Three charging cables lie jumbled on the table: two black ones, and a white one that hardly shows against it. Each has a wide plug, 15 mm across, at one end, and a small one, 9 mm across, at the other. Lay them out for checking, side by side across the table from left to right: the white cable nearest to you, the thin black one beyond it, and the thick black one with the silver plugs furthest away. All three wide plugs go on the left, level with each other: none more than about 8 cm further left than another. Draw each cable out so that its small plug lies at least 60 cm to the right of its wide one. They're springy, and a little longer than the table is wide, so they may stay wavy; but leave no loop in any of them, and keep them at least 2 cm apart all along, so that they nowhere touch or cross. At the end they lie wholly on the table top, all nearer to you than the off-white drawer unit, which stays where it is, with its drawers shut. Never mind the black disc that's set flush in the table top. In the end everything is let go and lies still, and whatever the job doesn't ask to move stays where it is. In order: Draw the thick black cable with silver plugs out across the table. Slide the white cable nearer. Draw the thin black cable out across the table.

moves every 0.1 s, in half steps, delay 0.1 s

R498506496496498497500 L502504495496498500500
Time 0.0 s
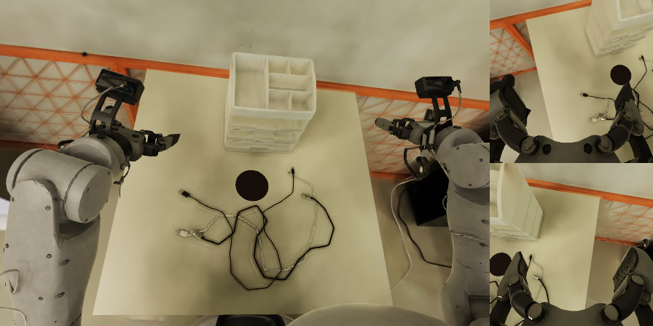C561 R612638365487560579598499517121e639649257 L468634342521560577597497475121e445642229

R496510493493496495500 L504508491489498501500
R493522488487492489488 L509512484479496503488e454456507
R492530481482488485488e541472509 L512518475471492502488e439440513
R490534478480486484483e551464513 L509524470466492505483
R497534479479488482489 L515524469466492505489
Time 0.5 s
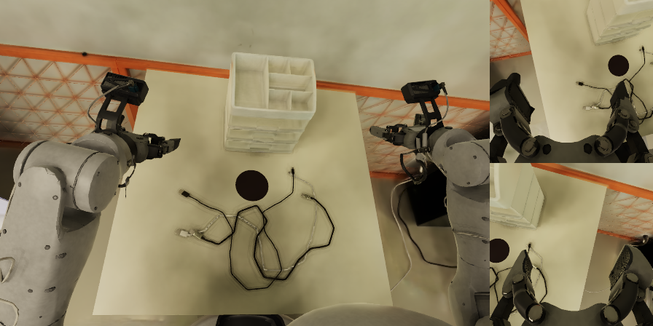C561 R609643361486569571597494525108e643646259 L469638338517573566598493482108e438634232

R493536479479486482484 L514522472466490505484e451426531
R490536478480484484489e563436520 L512522473466490505489e436396528
R499536478479484482484e562428521 L505524472466490509484
R505534479479484482489 L505524472466488509489
R499532482478484485484 L509522470466488509485e473394542
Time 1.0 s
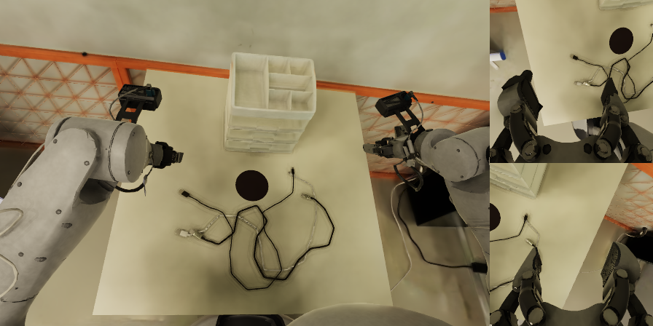C561 R606653355487583554590487541084e655633263 L473645330510591541600492494084e427615240

R494534481477484487489e523440526 L504520470467488511490e484396545
R496532480479484486484e521442525 L502520474467486511484
R499532482479482486489 L504518475467486511489
R495532482480480488485 L506518474470486512485
R489534481481482490490 L509518475473484513490
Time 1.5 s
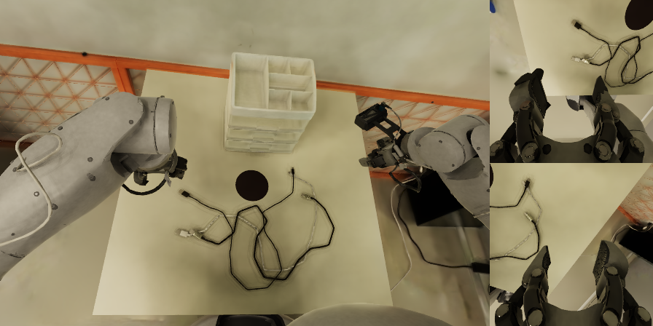C561 R603663348490594531580489560059e659621270 L477652321498600509600501509058e425593252

R483534482484482491489e495468523 L511528478481478508490
R481532485486480492494e490474524 L513536482491472505494
R476532490491480491494 L503544480495468498495
R484518495495490496500 L513530486498478501500e538338525
R481520494495488496500 L512528489503470510500e560314540
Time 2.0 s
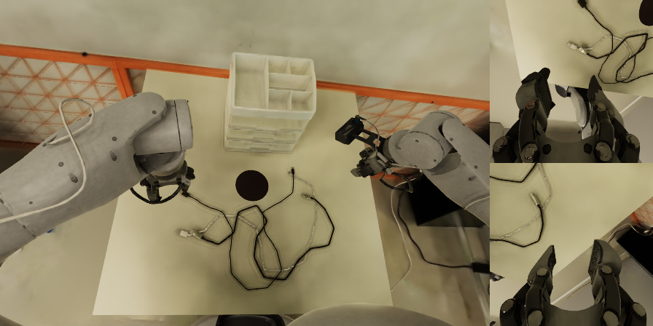C561 R599671344492598520569491572047e656616275 L480660316500600497597501526047e428585258

R477528492494484494500e488476520 L506534485507460512500e569332542
R469536489492480493500e486472524 L484548479506444515500e557374530
R476532493493480492493 L476558477506434515495e543424524
R472532490494480494493 L480564472504434511495e529468523
R468534488493480495493 L489568467500438509494e521496525
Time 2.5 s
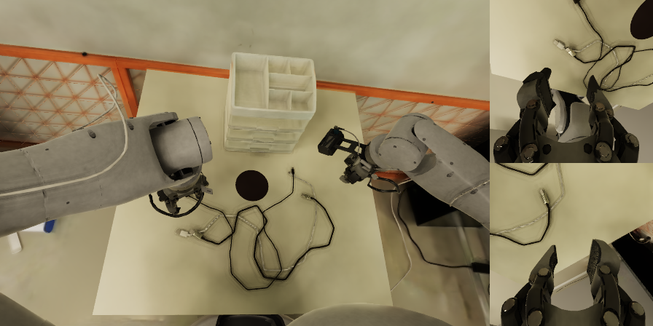C561 R593678342495599513557492582041e652614279 L487668314501600500588499548044e436566265

R468536488491480496500e473480526 L501568465499444507500
R469536489491480496495e471472527 L513564466499454503500
R477530495493480492500 L521556468499464498500e527504533
R473530492493480495494 L519548476499468498495e532498533
R474530489494482497500 L509542479498472501495
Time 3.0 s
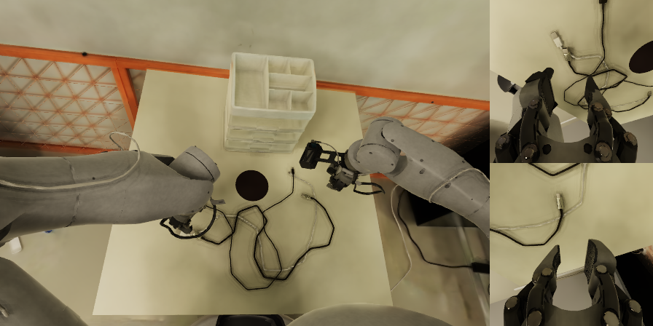C561 R586687339497600505540496591033e646611284 L490683308499600502558499581039e440568271

R480524493495488498500e477480517 L509534484500478500500
R485520492495490498500e480474518 L508528486500484500500
R493510499498492496500 L509524488499486498500
R490510499499494498500 L508520489499486498500
R490510499497494499500 L505516493500488500500
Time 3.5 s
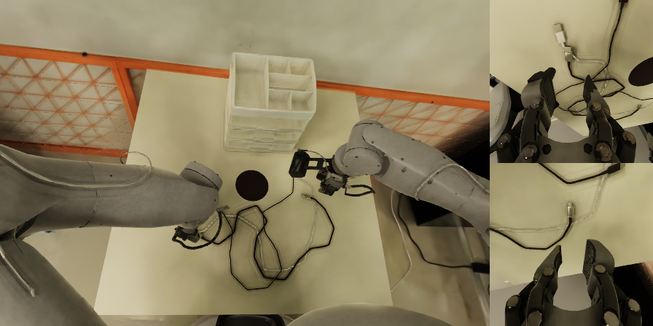C561 R581692337499600501531500595030e640609287 L492690305500600502542498591035e443571276

R492510498497494499500e485482510 L505512493500492500500
R494508497e488476511 L504510495500494500500
R498504501501496497500 L504510495500494500500
R496506500499496498500 L504510495500494500500
R493508499497496499500 L504512495500492500500
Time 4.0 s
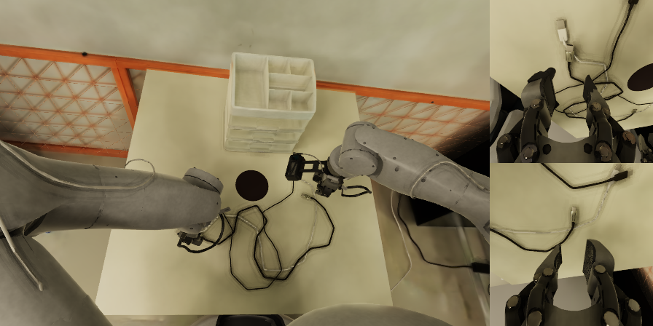C561 R580694337500600499527501596030e638607289 L493693303500600502536498593035e444573277

R495506498 L503508496500494500500
R496504497e494486506 L501504497
Re496486505
R503498505
hold
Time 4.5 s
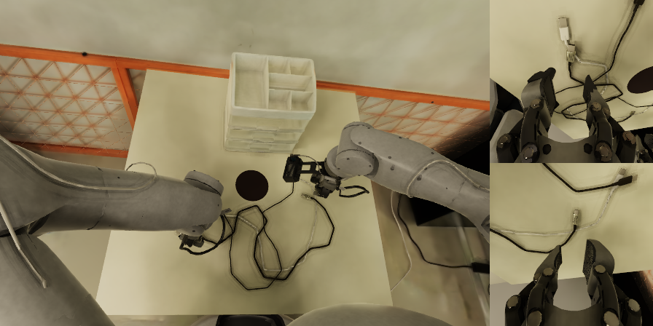C561 R579695336500600498525502597030e636606290 L493695303500600502533498594035e444574278

hold
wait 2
R500514500500500500495 L501514502498502501495
R498530501500500500495 L501528502497506499495
R500550500499502498493 L504548500496510500493
R500558500499502498495 L504554498496510500495
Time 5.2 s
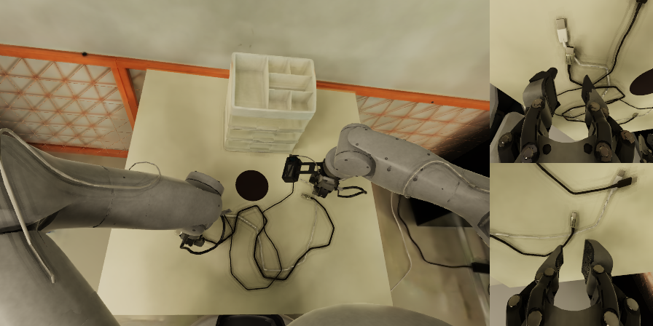C561 R579699337500600499526501597025e635607290 L494698303500600501535499594030e446576279

R499548498 L505544497496508500500
R498538496 L502536499
R497534499500502500500 L503532501497504499500
R499530498 L502528499
R500524500 L502522499
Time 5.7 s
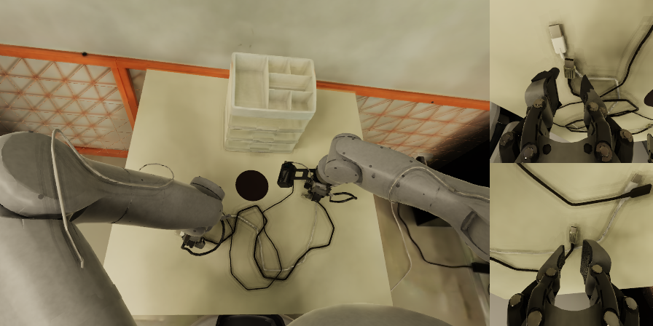C561 R578709337500600498527502596021e631612290 L495709303500600498540501592026e450582284

R500516500 L502514499500502500500
R499514498 L502510499e497514499
R499514498 L500510500e496514497
R502514499 L497512499
R502512499 L497512499
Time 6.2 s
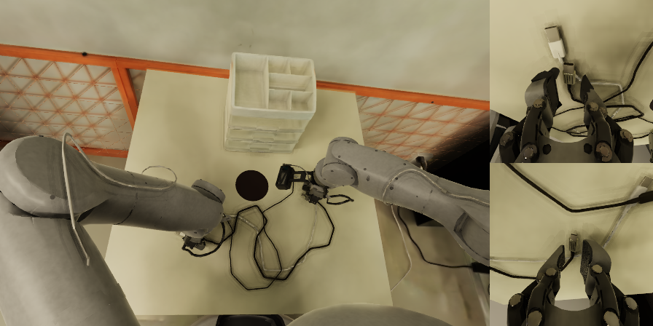C561 R578713337500600498527502596021e629614290 L495712303500600498541502591026e451586284

R500510500 L502508499
R499510498 L502506499
R499508498 L502506499
R499508498 L502506499
R501508497 L502504499
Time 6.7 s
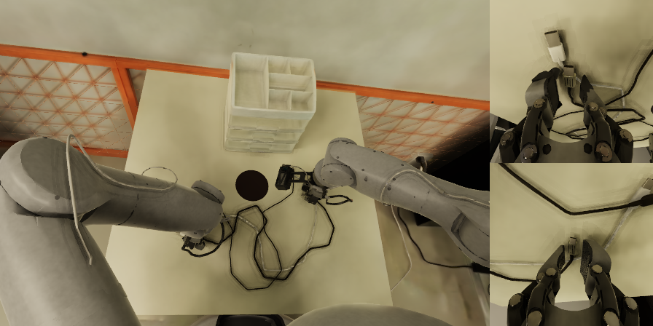C561 R578714338500600498527501596021e629615290 L495713303500600499541501591025e451586285

R503508496 L501502497
R503508496 L501500497
R502508495
R502508495
R502508495
R503508496
R503508496
R502508495
R502508495
R502508495
R503508496
R503504496 L500498496
R502500495 L500494496
R502500495498500501479 L498496496499500498475
R501500497498500501479 L497498499500500500475
R502500499500502500490 L498500501500500500486
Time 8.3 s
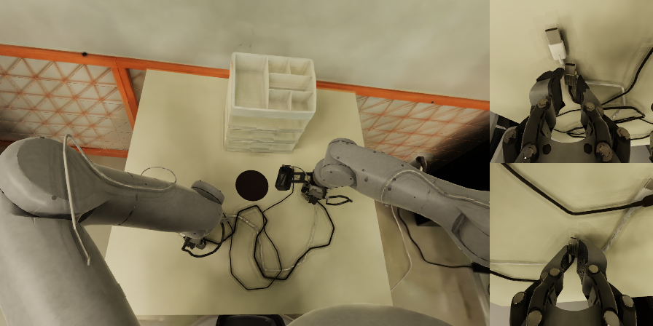C561 R578714337500600498527502596010e629615290 L495713303501600498541501591015e451586284

R500500500500502500491 L498500501500500500486
R500500500500500500491 L498498501500500500486
hold
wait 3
R504482500500504500491 L499482498
R508464498500508500491 L497464499
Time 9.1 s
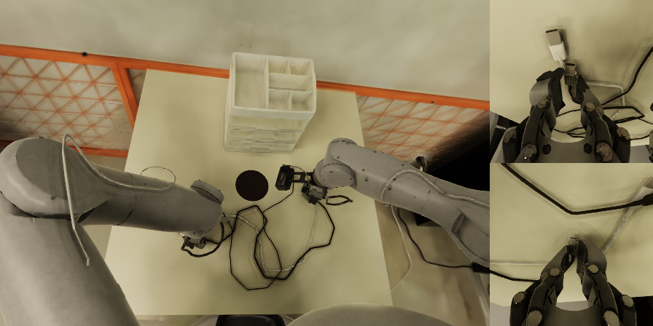C561 R579714337500600498528502596010e630614289 L495712303501600498541501591015e450585284

R511452499501510502491 L496454502
R511450499501510502491 L497454504
R507470501 L499474503
R502490504 L499492503
hold
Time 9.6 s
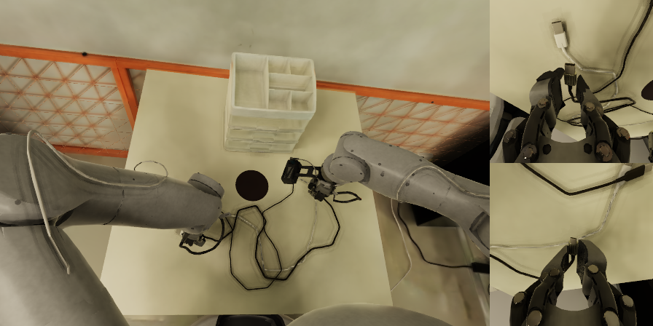C561 R580705337499600498534502594010e635610289 L494704303501600498541501591015e447580281

hold
R506486499500506500491 L496486500
R514474497500510500491 L493474499
R528444496500522500491 L485448501500498500490
R537422493500532500491 L479428500500496500490
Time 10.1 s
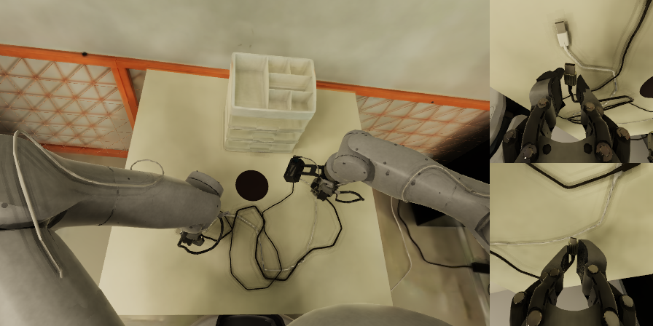C561 R582701336500600498540502592010e638609288 L493700303500600498541502591015e445577279

R544412497503536501491 L475420504503494501490
R545416496503538501491 L473422505
R544428497500538500491e543452483 L469432506502494499490e460476444
R539438501500538500491e534452486 L467440507502494499490e463484445
R541444505504538498491 L464448506502494499490
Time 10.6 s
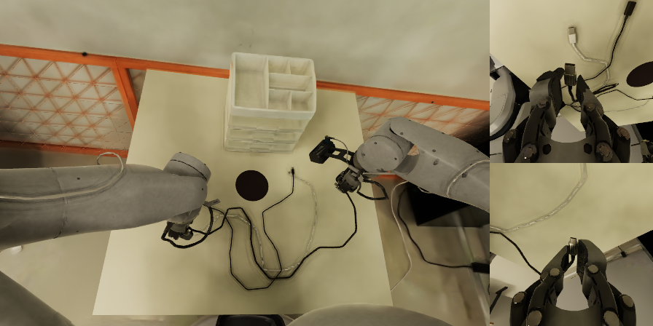C561 R592683334499600497569503573010e649599284 L485682302500600497537502593015e436568267

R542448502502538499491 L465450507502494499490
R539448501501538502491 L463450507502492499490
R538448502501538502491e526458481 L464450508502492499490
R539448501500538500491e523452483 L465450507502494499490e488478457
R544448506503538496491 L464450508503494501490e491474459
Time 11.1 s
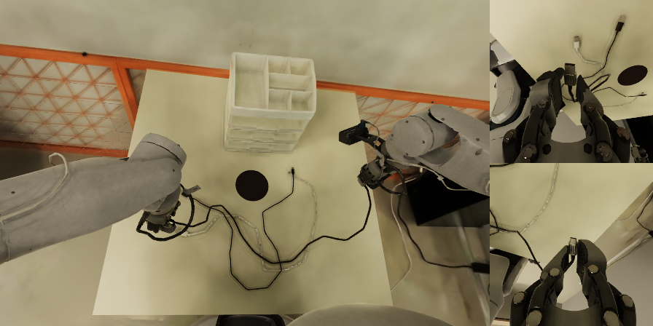C561 R602670333498600498590503544010e657591280 L476669303500600497532502595015e429566254

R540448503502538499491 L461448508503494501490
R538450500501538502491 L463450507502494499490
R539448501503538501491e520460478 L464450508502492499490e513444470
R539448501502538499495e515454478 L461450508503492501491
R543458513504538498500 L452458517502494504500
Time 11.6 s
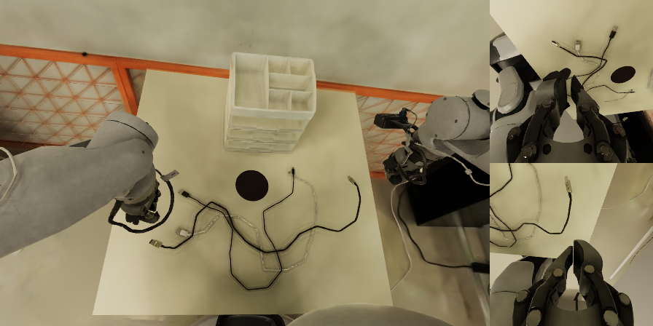C561 R612658333498600499600502510000e662584275 L467657303502600497527502596000e429558245

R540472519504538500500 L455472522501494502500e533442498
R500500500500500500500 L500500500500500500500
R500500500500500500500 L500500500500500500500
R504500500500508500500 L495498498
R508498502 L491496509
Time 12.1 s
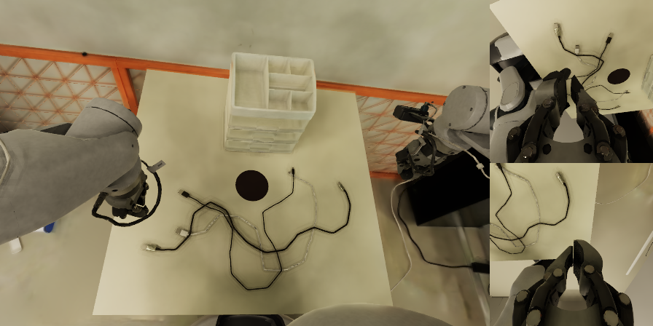C561 R616654335498600501600502494000e663581273 L463653305502600497526502597000e433549244

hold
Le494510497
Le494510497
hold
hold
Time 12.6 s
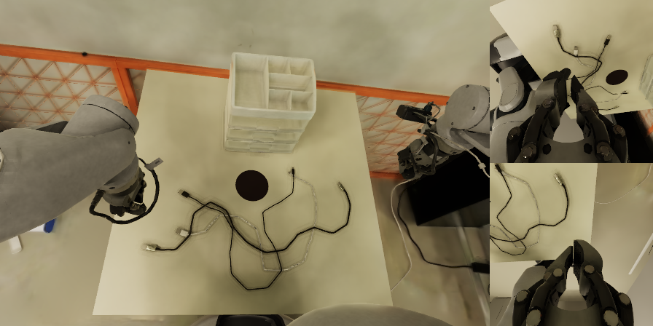C561 R617653335498600501600502492000e663581273 L462653306502600498525502597000e433550243

hold
R496516505500494500514 L500516496500498500514
R491534509499486498506 L501534490500498500506
R488558511499478498506 L502556478498496501506e517488527
R488570516499474498500 L500570475e525484537
R491562509497480499500e477506521 L496558472495498503500
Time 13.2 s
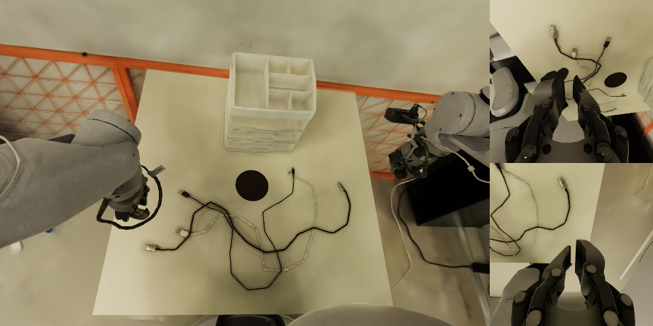C561 R615661338498600501600502504006e661583275 L463661305502600500523500597007e434550246

R490560510497480499505e474504523 L499558473496496502506
R491564516498476496505 L501566477498496501506
R491558512499480498500 L503558476e506514531
R489560508499480498506 L504558477498496501507e507516533
R487566514499476498505 L499566478499496503506
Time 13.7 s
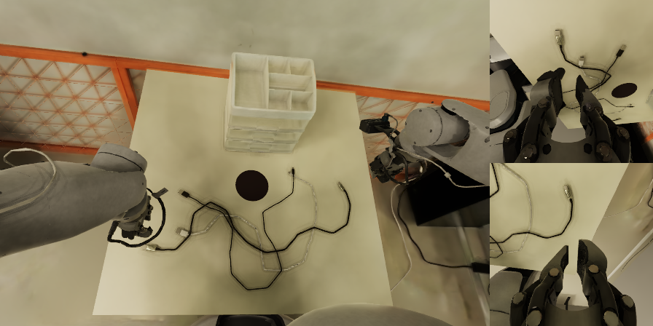C561 R612675341498600500597502524012e656587281 L463675300502600499519500598015e435553254

R490560510496478497500 L502558474
R491554509497482499506 L500550479497496499506
R492550511499484498506 L500546487500496500506
R494546506499484498500 L499542485
R493536504499486498500 L500534487498498501500
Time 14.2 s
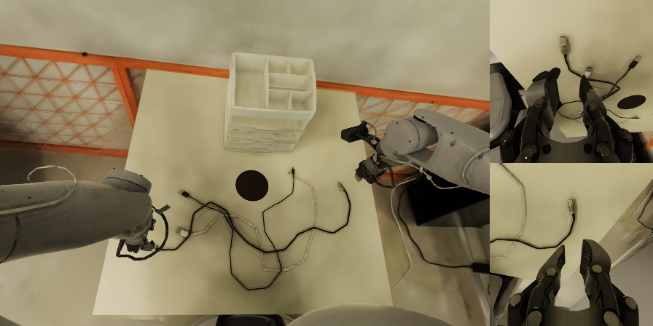C561 R609689344498600499591502541021e650593285 L463689296501600499517501599024e435560260

R496528505499490498500 L500526491
R496524505499492498500 L501520493
R497520504 L499516494
R499516503500496500500 L497514495501498502500
R499514503500494500500 L498512496
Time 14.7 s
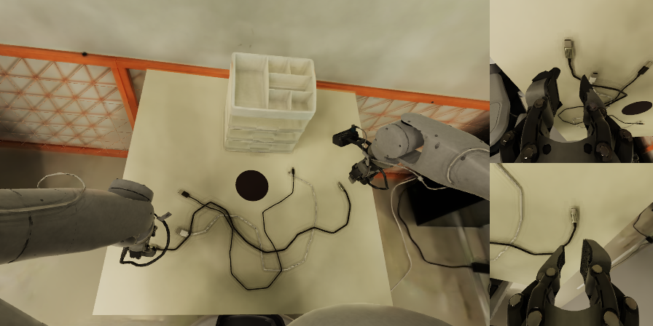C561 R608694346499600499588502547022e646596287 L464694294501600499515501599024e435563263

R501514502 L500512496
R498516501499496498500 L500512496
R498516501499494498500 L498510496
R498510501 L497506499
R502504499
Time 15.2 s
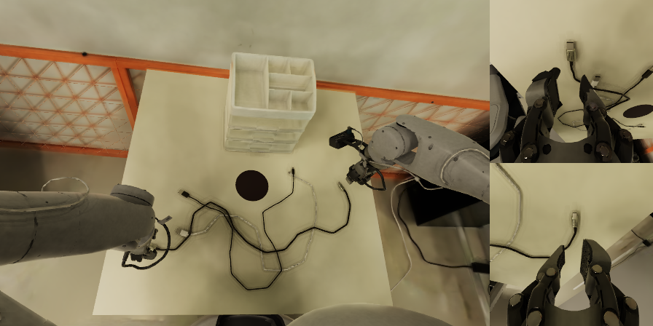C561 R607697346499600499586502551022e644598287 L464697293501600499514501599024e435566264

hold
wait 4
R501522502500496500500 L500520500500498500500
R501542502500494500500 L498540501500496500500
R502552499500494500500 L499548498
R502546499 L501546497497498499500
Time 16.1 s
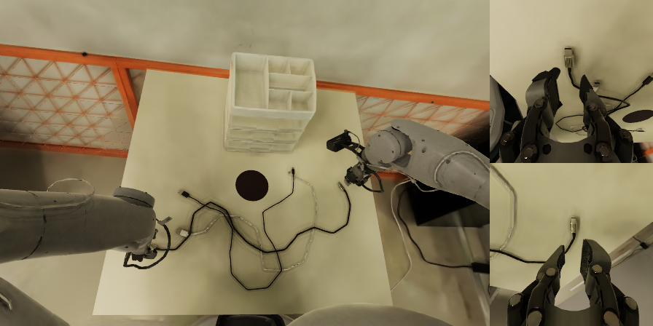C561 R608702347499600499584502554022e643601288 L463702294500600500513500599024e436569267

R502538499499496498500 L503538496
R500530500 L503530496497498499500
R498524501500498500500 L503522496
R500520500 L502518499
R500516500 L502516499
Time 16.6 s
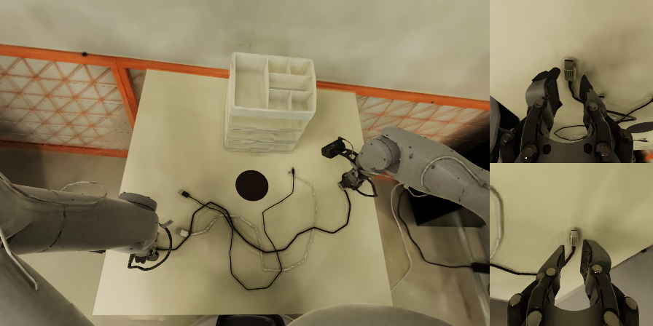C561 R608711347499600499583501556022e640605289 L463710294501600498512502599024e438575271

R500514500 L502514499e497514499
R500512500 L502512499e497514499
R500512500 L499512498
R500508500 L499508498
R500508500 L502508499
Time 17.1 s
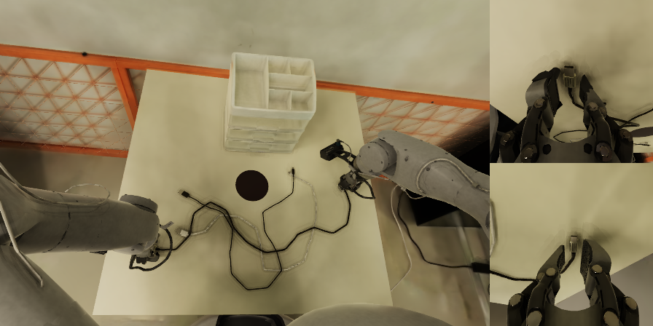C561 R608714347499600499583501556022e639607289 L463713294501600498512502599024e438578272

R499508503 L503508501
R499506503 L502504499
R500506500 L502504499
R501506497 L502504499
R501506497 L502504499
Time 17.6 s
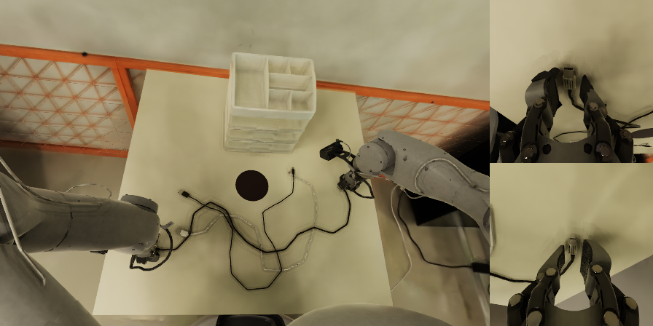C561 R608714347499600499583501556022e638608289 L463714294501600498512502599026e438578273

R501506497 L502504499
R501506497 L501504497
R501506497 L501504497
R501506497 L502504499
R501506497 L502504499
R501506497 L501504497
R501506497 L501504497
R501506497 L502504499
R501506497 L502504499
R501504497 L501502497
R501502497 L501500497
R501502497500500500478 L502500499502498499474
R501502497500500500478 L502500499502498499474
R502502499500500500489 L502498499500498500486
R502502499500500500490 L500498496500500500486
R502502499500500500490 L501498497500500500486
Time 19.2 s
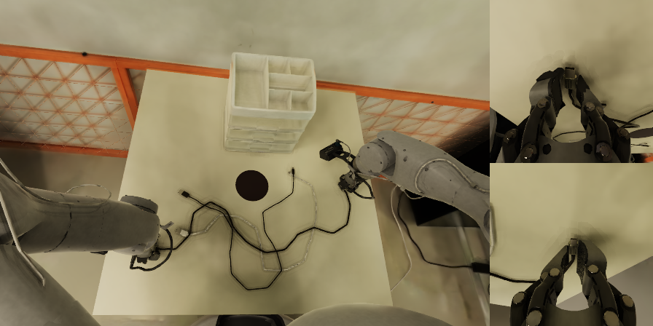C561 R608714347499600499583502556010e638608289 L463714294501600499511501599015e438578272

R502502499500500500490
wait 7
R504488498500506500491 L497486499
R506474499500510500491 L496474500
R510440501500522500491 L492444507
R514414504500532500491 L489420508
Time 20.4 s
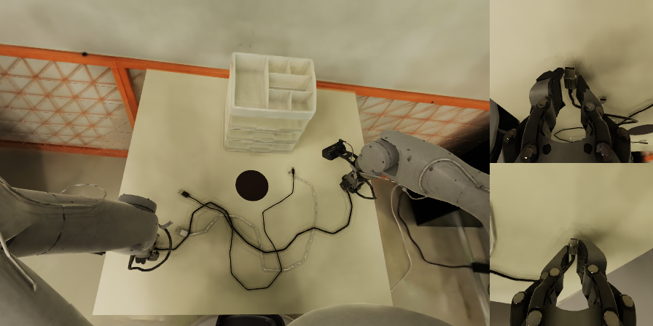C561 R609711346500600498586501551010e641606288 L463710293500600498511502599015e436575269

R515400506501536502491 L489406513502502499490
R516396505502536504491 L487402514e466452421
R519400506502536504491 L485404519e470460421
R524404507503538501491e539468479 L486410524
R530416509503538501491e532474480 L480420529
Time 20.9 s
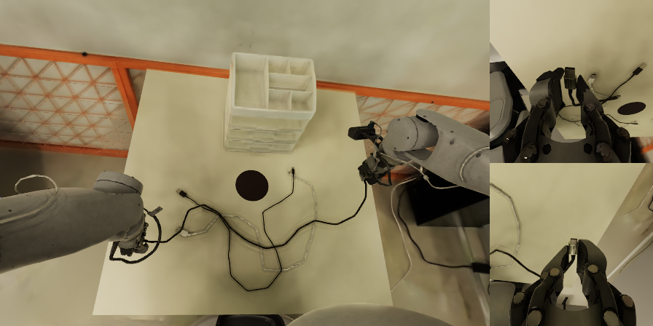C561 R614688346499600498598501520010e650595284 L459687294500600497513503599015e430563254

R531424511502536504491 L476428531
R535430510501538502491 L473434533
R535430510503538501491 L469434535e526444490
R535432510503536501491 L467436536e536438499
R536432512501538502491 L464436534
